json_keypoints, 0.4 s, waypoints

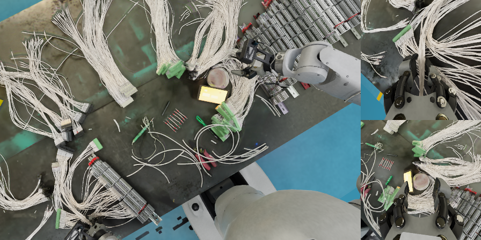R 469 -251 231, 59 49 -64, 64 -77 0, 60. L 264 609 42, 66 49 -56, 40 -87 -28, 15. Camera 345 65 921, 8 -5 -100, -53 -85 0
{"right": {"points": [398.4, -310.3, 307.6, 443.7, -220.7, 230.6, 494.9, -282.0, 230.9]}, "left": {"points": [183.9, 550.3, 110.1, 270.7, 593.7, 37.4, 256.6, 624.4, 47.3]}}

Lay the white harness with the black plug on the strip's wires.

{"right": {"points": [398.6, -310.4, 307.6, 443.7, -220.5, 230.8, 495.3, -282.1, 231.0]}, "left": {"points": [180.2, 551.6, 108.9, 270.1, 585.4, 30.8, 245.7, 637.5, 48.4]}}
